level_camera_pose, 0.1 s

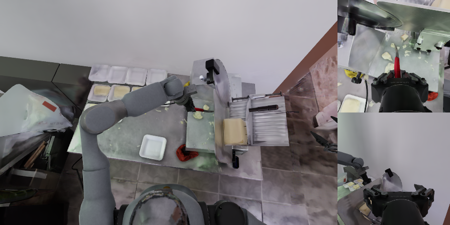R 546 650 244, -51 26 82, 85 -3 53, 102. L 144 989 457, 45 89 6, 14 0 -99, 18. Camera 1247, 0 91 41, 100 0 0
R636662311449526582585497553102 L536747364545589506514500401018

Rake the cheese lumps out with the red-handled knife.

L547750357548587506512500401000
